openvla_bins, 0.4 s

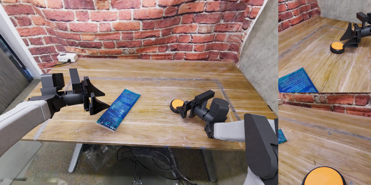R 241 75 711, -46 -46 76, 88 -33 34, 74. L -150 36 570, 87 -13 47, 44 64 -63, 74. Camera 616, 0 -69 -73

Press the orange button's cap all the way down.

130 125 122 114 133 124 254 128 128 128 128 128 128 255
